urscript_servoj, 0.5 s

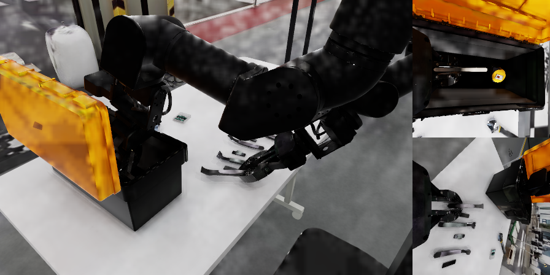R joints 7 -7 59 -85 -12 19 -30, 256 137 22, 65 39 -65, 52 -85 2, 15. L joints -17 11 4 -92 -1 86 -8, 457 347 73, 31 7 -95, 7 -100 -5, 12. Camera -36 663 544, 51 -65 -57, -79 -62 0
servoj([0.1156, -0.1202, 1.0264, -1.4882, -0.2163, 0.3316, -0.5251]) # right
rq_move(219) # right
servoj([-0.2918, 0.1876, 0.0717, -1.6005, -0.0213, 1.4982, -0.1365]) # left
rq_move(226) # left

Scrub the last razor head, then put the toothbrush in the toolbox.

servoj([0.0701, -0.1374, 1.0823, -1.4727, -0.2863, 0.3160, -0.5717]) # right
rq_move(183) # right
servoj([-0.5221, 0.2189, -0.0120, -1.1244, 0.0598, 1.4392, -0.0885]) # left
rq_move(255) # left
